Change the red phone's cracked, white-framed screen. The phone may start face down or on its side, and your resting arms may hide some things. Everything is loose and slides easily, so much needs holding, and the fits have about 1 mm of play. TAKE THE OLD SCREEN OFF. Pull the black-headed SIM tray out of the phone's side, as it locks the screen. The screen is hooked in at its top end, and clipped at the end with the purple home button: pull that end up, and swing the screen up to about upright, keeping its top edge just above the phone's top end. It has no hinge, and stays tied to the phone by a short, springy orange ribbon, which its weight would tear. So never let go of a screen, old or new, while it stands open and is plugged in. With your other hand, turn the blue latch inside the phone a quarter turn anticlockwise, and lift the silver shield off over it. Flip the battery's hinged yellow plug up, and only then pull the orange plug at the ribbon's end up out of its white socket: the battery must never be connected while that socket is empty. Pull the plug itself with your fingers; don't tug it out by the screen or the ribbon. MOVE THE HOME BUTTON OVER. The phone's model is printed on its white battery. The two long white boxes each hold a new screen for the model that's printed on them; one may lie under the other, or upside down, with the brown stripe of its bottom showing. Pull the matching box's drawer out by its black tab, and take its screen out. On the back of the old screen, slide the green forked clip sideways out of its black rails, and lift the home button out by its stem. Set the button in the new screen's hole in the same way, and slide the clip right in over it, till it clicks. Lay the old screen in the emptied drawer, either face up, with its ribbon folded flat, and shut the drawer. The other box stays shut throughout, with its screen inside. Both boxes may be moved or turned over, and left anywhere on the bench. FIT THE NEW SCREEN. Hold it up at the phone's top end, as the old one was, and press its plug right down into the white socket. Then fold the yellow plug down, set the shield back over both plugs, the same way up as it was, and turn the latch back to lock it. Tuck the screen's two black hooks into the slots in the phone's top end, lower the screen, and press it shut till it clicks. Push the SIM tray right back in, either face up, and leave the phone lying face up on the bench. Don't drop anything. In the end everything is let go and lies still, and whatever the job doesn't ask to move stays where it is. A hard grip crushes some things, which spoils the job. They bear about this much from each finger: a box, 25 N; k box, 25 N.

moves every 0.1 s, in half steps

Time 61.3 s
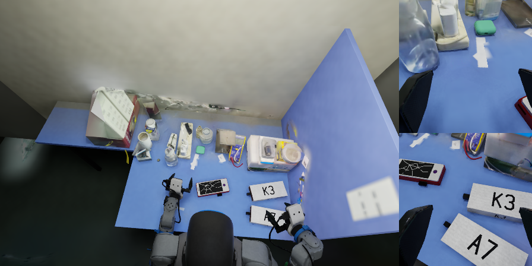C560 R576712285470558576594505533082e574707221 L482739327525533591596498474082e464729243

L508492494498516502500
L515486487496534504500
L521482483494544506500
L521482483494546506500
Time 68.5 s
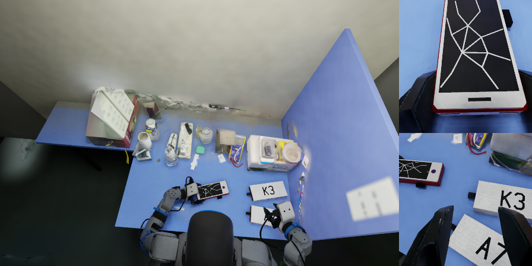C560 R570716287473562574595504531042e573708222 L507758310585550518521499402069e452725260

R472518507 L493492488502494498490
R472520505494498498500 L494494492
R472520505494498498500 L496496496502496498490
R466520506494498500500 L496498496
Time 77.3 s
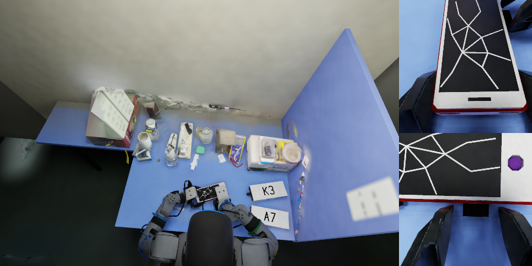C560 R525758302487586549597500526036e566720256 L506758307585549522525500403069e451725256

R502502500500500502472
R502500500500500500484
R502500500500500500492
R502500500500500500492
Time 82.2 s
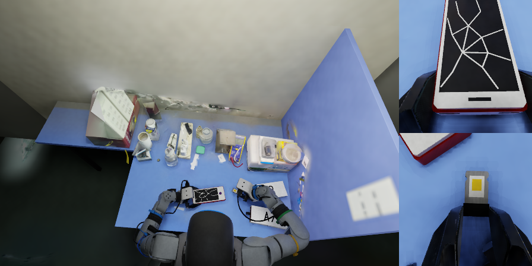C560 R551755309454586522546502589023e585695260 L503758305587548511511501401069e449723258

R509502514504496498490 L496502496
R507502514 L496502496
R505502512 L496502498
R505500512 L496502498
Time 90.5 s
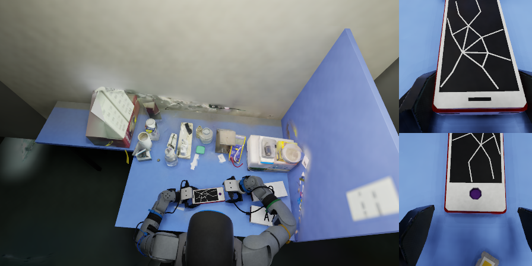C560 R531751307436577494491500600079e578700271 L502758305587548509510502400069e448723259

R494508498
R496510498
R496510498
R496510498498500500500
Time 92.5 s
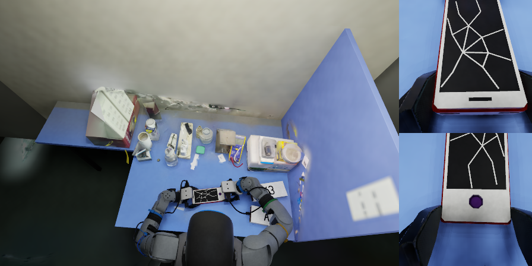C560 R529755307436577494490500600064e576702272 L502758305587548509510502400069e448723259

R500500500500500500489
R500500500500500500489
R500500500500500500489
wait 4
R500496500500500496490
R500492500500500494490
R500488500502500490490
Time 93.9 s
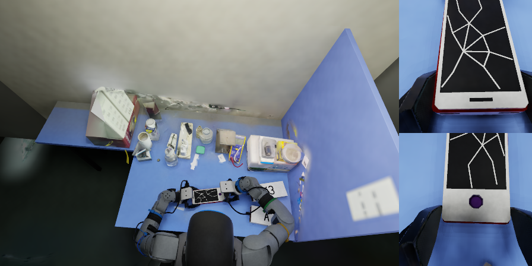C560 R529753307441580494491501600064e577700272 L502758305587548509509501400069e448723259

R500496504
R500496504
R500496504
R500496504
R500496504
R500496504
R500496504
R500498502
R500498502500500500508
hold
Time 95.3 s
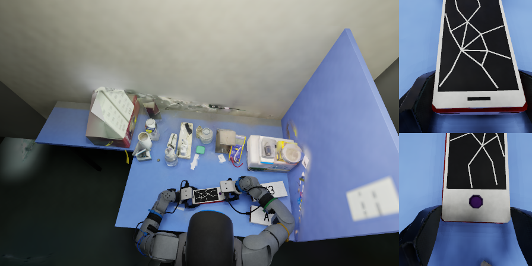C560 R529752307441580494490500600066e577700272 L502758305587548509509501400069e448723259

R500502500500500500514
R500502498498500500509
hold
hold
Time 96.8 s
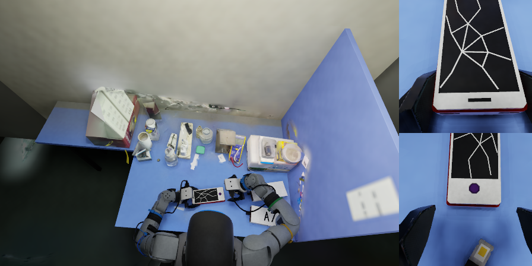C560 R533746308441581494490500599077e580696271 L502758305587548509509501400069e448723259

R500496500
hold
hold
hold
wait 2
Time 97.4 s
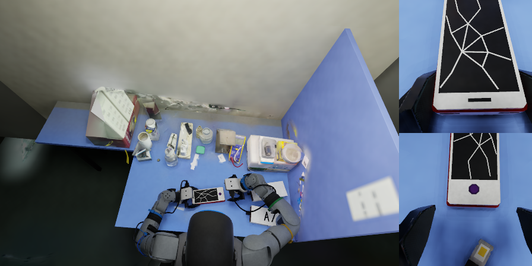C560 R533746308441580494490500600077e580695270 L502758305587548509509501400069e448723259

R506502496502514506460 L500500500498500500514
R512502489503528512460
R513502485505538516466 L502498500500500498511
R507500488505538518485 L502496502
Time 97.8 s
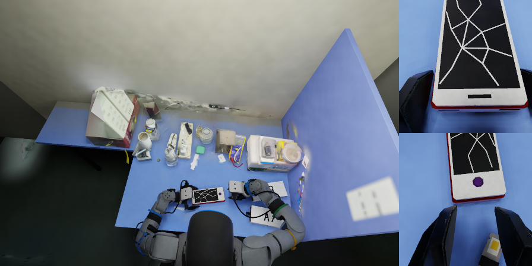C560 R536747305436577505507500600033e583695264 L502759305587549509510500400081e448723259

R508498490507538520494 L502494502
R508498490507538520500 L502496502
R508496492507532518500 L494486500498498504500
R504496496505526514500 L486478501494498510500
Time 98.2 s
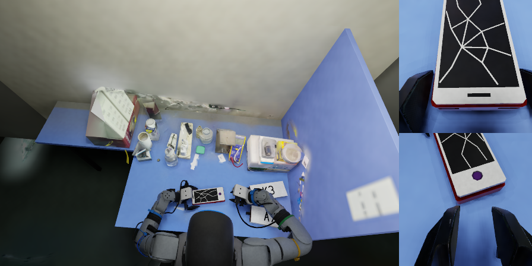C560 R538747303432570521529499596030e586695255 L501758305586551508510499401081e448722259

R504496496505522512500 L480470501493498514500
R504498494502518510500 L484474503492498510500
R508500490503524512500 L498476506487496519500
R509502488503532516500 L512476507481494529500
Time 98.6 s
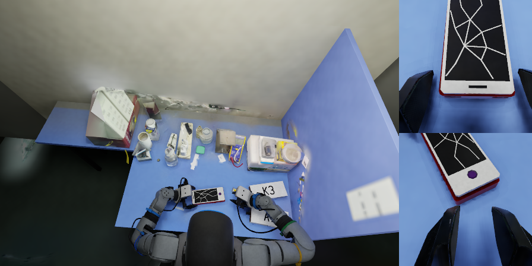C560 R539748302432565532542500591030e587695251 L499754305580559506512494401081e445720261

R508502490503524512500e500508464 L518474507476494537500
R500496498504510506500e499510480 L518480503474494541500
R498496502 L516486501474494543500
R500502496 L516490499476494545500
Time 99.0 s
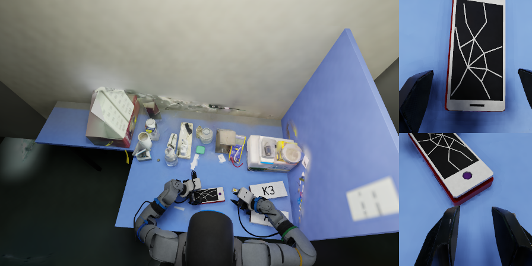C560 R540746302432561539550500587030e587696247 L503749307565576498516483403081e449717274

R498506494 L518494497480496547500
R498508492 L516496497486498549500
R498506494 L508502496492500534500
R500504494 L506506498496500532500
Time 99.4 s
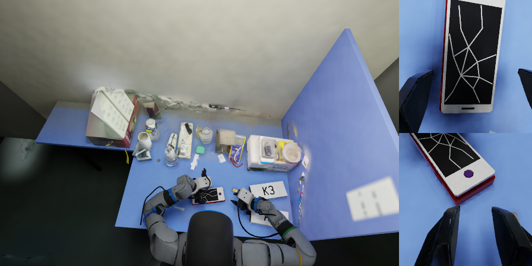C560 R540747302432562539549500587030e587696247 L506748306545589490519480404081e457711286

R498502496 L510502502502502532500
L516498507506504532500
L510504508503508528500
L506502506505502520500
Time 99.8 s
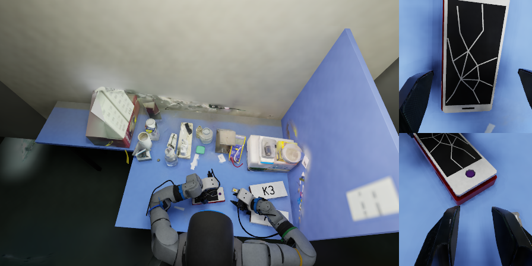C560 R540747301432562539549500587030e587696247 L509749306529595490518484403081e464707292

L510498504507502518500e522440535
L512496499507500520500e528436535
L516494489501502520500
L514498489499504518500
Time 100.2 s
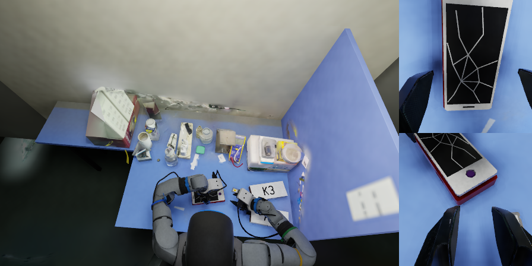C560 R540747301432562538549500587030e587696247 L510749306517598492517489402081e468698297

L514498497501504516500
L510496506505504516500
L510496506505504514500
L510496508507502514500
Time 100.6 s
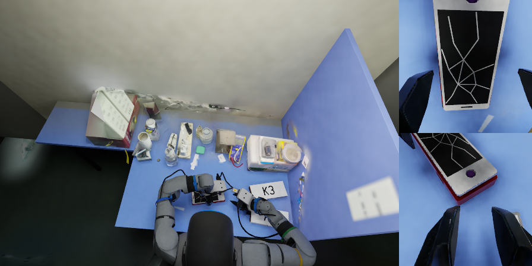C560 R540747301432562538549500587030e587696247 L512749305508599493514492401081e474695299

L510494510507502512500
L508494510504500508500
L508494510506502508500
L512492509506502508500
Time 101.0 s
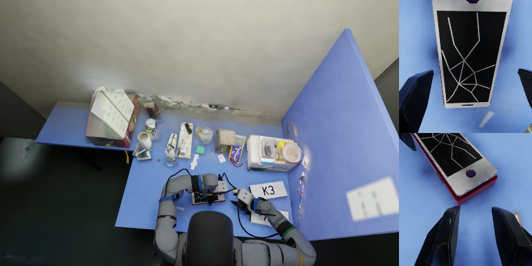C560 R540747301432562538549500587030e587696247 L512749305501600494513494401081e478693299

L512492509506502510500e534468502
L512492509507502512500e534466500
L510494510505502512500
L510496510505502512500
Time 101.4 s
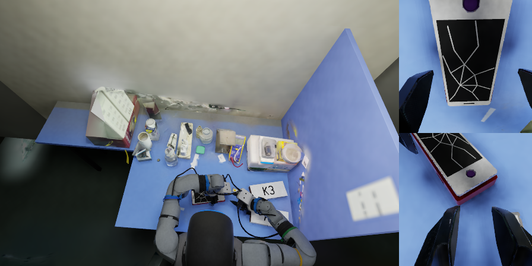C560 R540747301432562538549500587030e587696247 L514749304493600495510496401081e484689299

L512494507506502510500
L509494514508502508500
L507492516508500504500e518476497
L505492518508500502500e512476499
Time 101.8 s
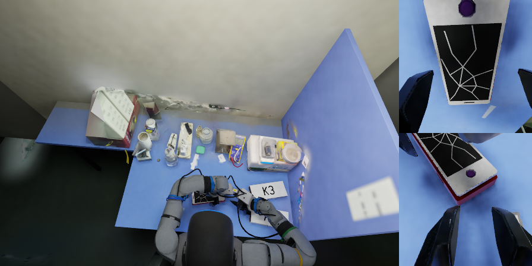C560 R540747301432562538549500587030e587696247 L514749305488599497508498400081e488687298

L506494508
L506496508
L506492510
L506492510
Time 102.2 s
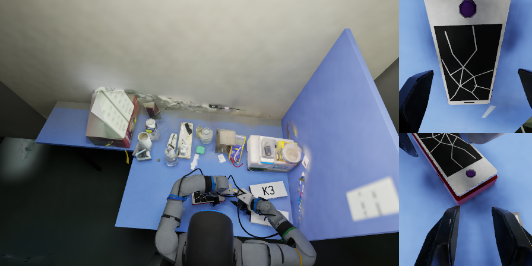C560 R540747301432562538549500587030e587696247 L515749305488599498509499400081e489686298

L506494506
L504496504
L502498502
hold
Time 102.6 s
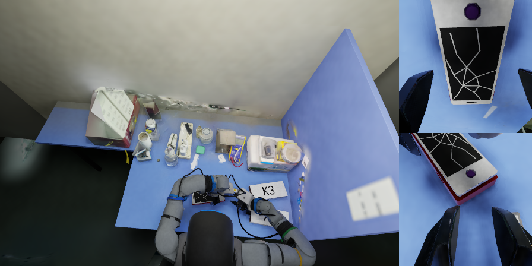C560 R540747301432562538549500587030e587696247 L515748306489599499509500400081e489685298

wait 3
L498504502
L496506506498496502500
L494514506
L494520508
L496522504e504496498
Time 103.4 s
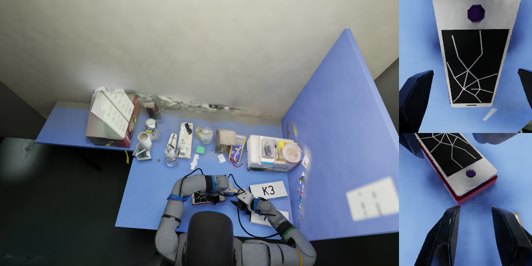C560 R540747301432562538549500587030e587696247 L515750306489599498510499401081e489686298

L496516500e506490500
L494516496
L494518498
L496520500
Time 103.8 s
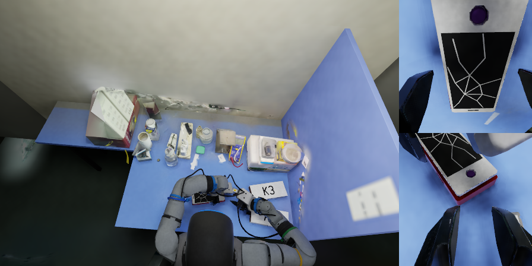C560 R540747301432562538549500587030e587696247 L515752306489599498510499401081e490685298

L496520498
L496514498
L494508500
L496506500
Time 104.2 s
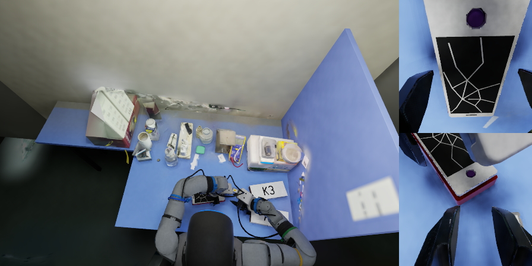C560 R540747301432562538549500587030e587696247 L515754306489599497511498401081e490686298

L496506500
L494506500
L494506500
L496504502
hold
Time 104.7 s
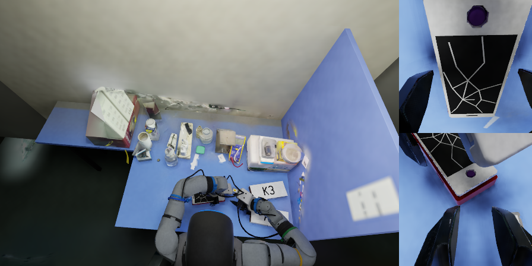C560 R540747301432562538549500587030e587696247 L514754306488599497511499401081e490686298

hold
hold
L500500498500500500471
L500500500500500500471
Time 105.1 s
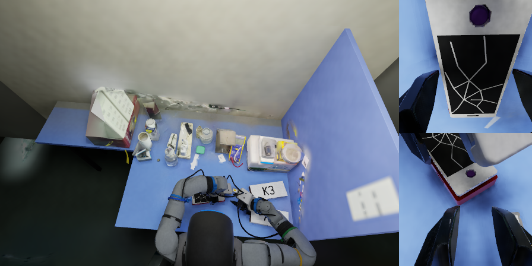C560 R540747301432562538549500587030e587696247 L514754306488599498511499401067e490686298

L500500498500500500482
L500500498500500500490
L502500498500500500490
L502500500500500498490
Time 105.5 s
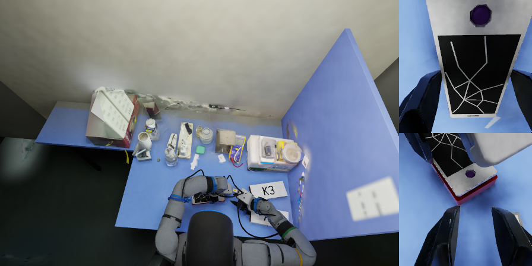C560 R540747301432562538549500587030e587696247 L514755306488599498510499401064e490686298

hold
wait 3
L500490500501502488490
L500480498503502476490
L502472496502502468490
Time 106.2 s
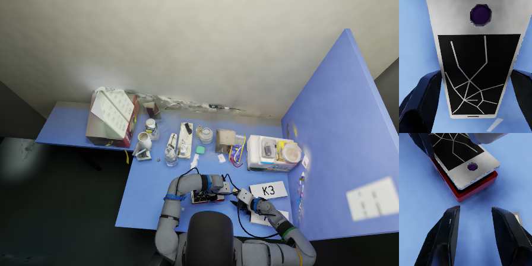C560 R540747301432562538549500587030e587696247 L513753307497600499511500401064e484686300

L506470492502504466490
L508468492504504464490
L506464492504504460490
L508470492502504468490
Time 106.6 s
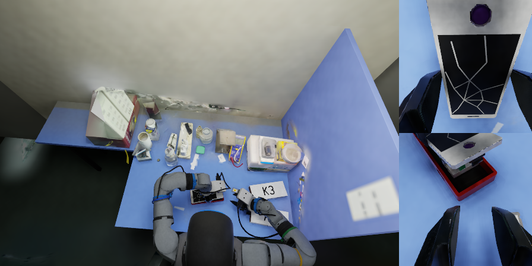C560 R540747301432562538549500587030e587696247 L512748307517599501512499401064e470685300

L508468494504506466490
L506468494506506462490
L504470498504504468490
L508468494504506466490
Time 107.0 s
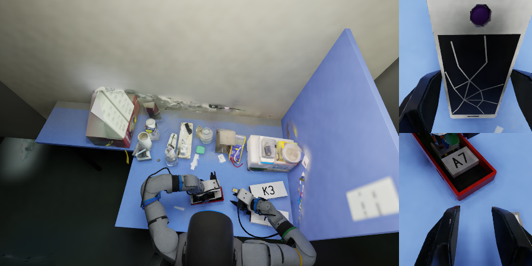C560 R540747301432562538549500587030e587696247 L511744306535594503512499401064e458684298

L504466496506504462490
L502472498506504466490
L504470496506506464490
L500468496506506460490
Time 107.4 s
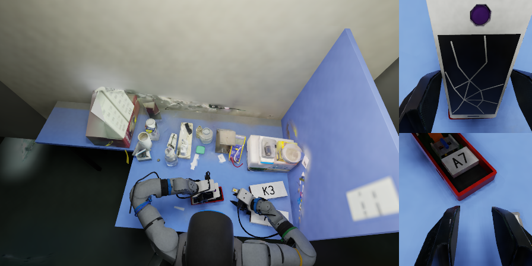C560 R540747301432562538549500587030e587696247 L509741306552585505512498401064e449684293

L498474498506504468490
L504472494508508464490
L498470496508508460490
L486470497508504452490
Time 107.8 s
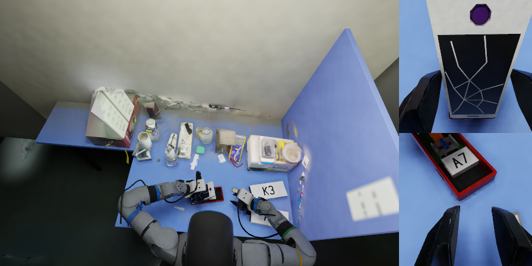C560 R540747301432562538549500587030e587696247 L506738306568573507513498401064e439685284

L490466494510506447490
R488500503498492498470 L492470496510506453490
R476502503498482494470 L494472498510506459490
R468502504498476490483 L494476498510506463490
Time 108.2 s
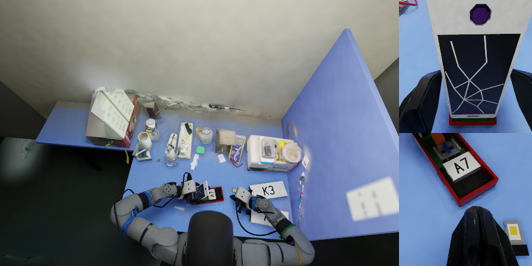C560 R537747302430563535544499590000e586697249 L503735305584553509512498401064e434687277

R480506499496482492500 L494484498507504476490
R480506497496482492500 L492486496505504476490
R476506499496480492500 L488488497505504474490
R470504503497476488500 L484490497504502468490
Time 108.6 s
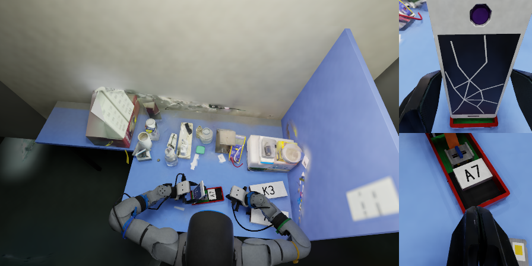C560 R532747303429566525532499595000e585698254 L501734305591540510511499401064e433689275

R482506501498482490500 L490488498505502476490
R482508499498482490500 L492488496505502476490
R478506501498480490500 L488492495505502474490
R470504503498476490500 L484494495502502468490
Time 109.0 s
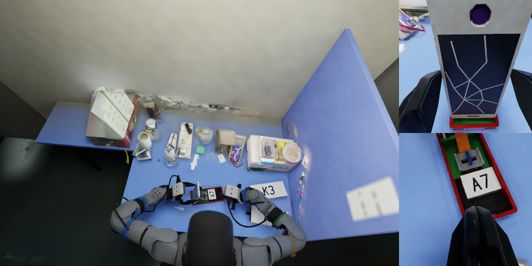C560 R527747303430570515520499598000e583699260 L498734305596527510510500401064e433693274

R482504501498484492500 L488492499503502474490
R484506501498486492500 L490492500505500476490
R482506503498484492500 L488494501503500478490
R476504505500482492500 L488494501503500478490
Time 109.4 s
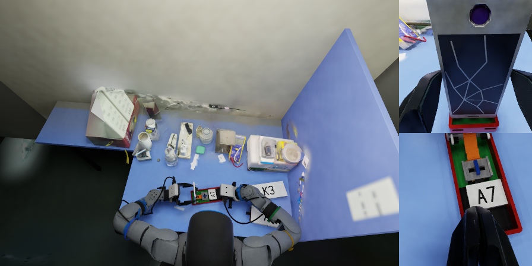C560 R523748303431572507509500600000e581700265 L496734304599514509509500400064e435698273

R480506503500484490500 L486494501503500480490
R482504503500486492500 L488496501503498480490e505530488
R484504503500490494500 L492496500501498486490e504522490
R486504503500492494500 L496494502502500494490
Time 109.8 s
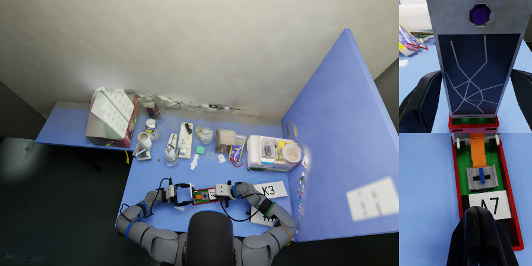C560 R520748303434575501501501600000e578701269 L495734304599504510510500400064e436702272

R486504503502492494500 L498494502
R486502503502494496500
R488502505502494496500 L500496500
R490502504502494496500
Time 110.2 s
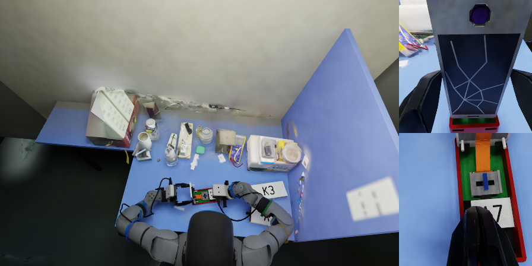C560 R518749302435576498498501600000e577701271 L495733304599504510510500400064e436702272

R490502504502494496500
R492502504
R490500504502496498500
R492498506
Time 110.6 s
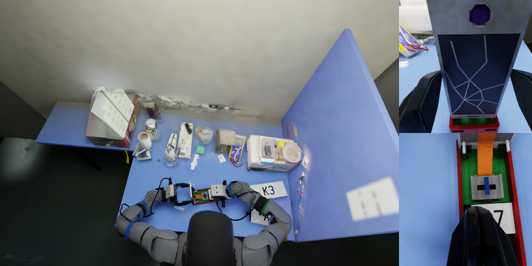C560 R516750302436577496495501600000e575702272 L495733304599504510510500400064e436702272

R492498506504496496500
R492500506504496496500
R490500504502496498500
R490500504502496498500
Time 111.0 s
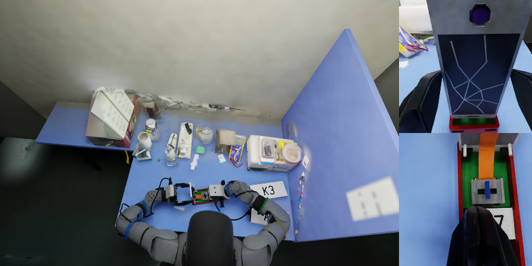C560 R515750302437578495493501600000e574702274 L495733304599504510510500400064e436702272

R492498504502496498500
R492498504504494498500
R492498504504496498500
R492498506
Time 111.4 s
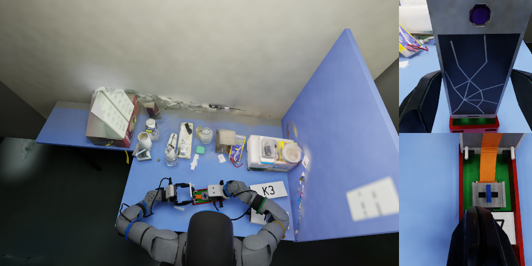C560 R514751302438578494491501600000e573702274 L495733304599504510510500400064e436702272

R494498506
R496496506
R498496506
R498496506
R496496506
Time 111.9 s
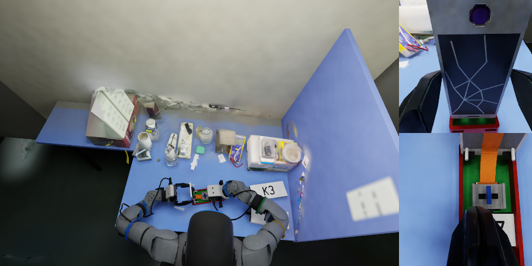C560 R513751302439579494491501600000e573702275 L495733304599504510510500400064e436702272

R498498506
hold
hold
hold
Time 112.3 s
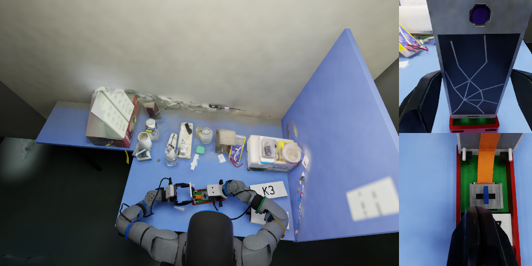C560 R513750302439579494491500600000e573702275 L495733304599504510510500400064e436702272

hold
R494510500500496498500 L498500498500498498490
R488520501500494498500 L496500498500496496490
R488522503500494498500 L496500498
R496524502 L496498498502496496490
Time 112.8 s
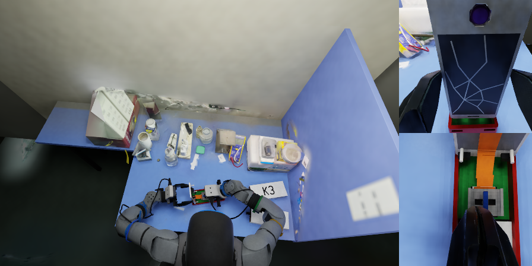C560 R511753303439579493488500599000e571703276 L494733304599502511511500401064e435702271

R502526502 L494500496502496496490
R502518506 L496504496
R502510510 L498508500
R501504512 L500510500
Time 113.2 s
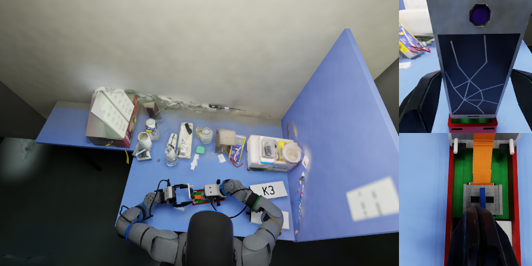C560 R511756304440579492488500599000e569704277 L494733303599501512512501401064e435703271

R501502516 L500512500
R497500516 L500508500
R495500516 L500506498
R490500510 L500506498
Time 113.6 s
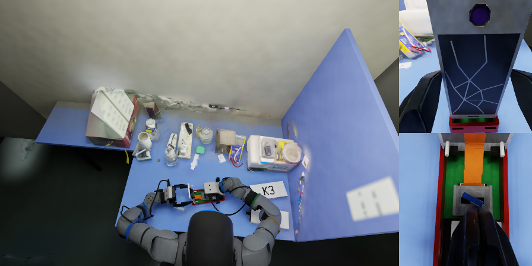C560 R510756307440579492487500599000e567704278 L493734304599500512512501401064e436704271

R488500507 L500506498
R492500504 L500506498
L500506498
L502506498
